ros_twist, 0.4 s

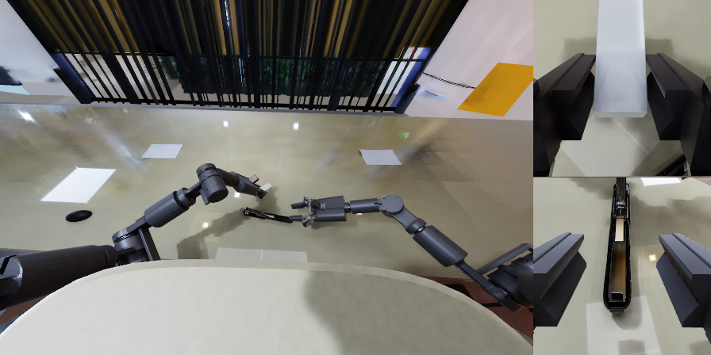R 481 -104 83, 17 85 -50, 98 -19 1, 45. L 598 39 75, 42 -43 -80, -73 -69 -2, 30. Base. Head 0 49. Camera 119 -1 708, 66 2 -75, 3 -100 0

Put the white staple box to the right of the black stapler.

right_twist: {linear: {x: 0.000, y: 0.000, z: 0.000}, angular: {x: 0.00, y: 0.00, z: 0.00}}
right_gripper: {position: 0.047}
left_twist: {linear: {x: -0.024, y: -0.091, z: 0.050}, angular: {x: -0.18, y: -0.10, z: -0.55}}
left_gripper: {position: 0.026}
cmd_vel: {linear: {x: 0.000, y: 0.000}, angular: {z: 0.000}}
head: {pan: 0.00, tilt: 0.00}
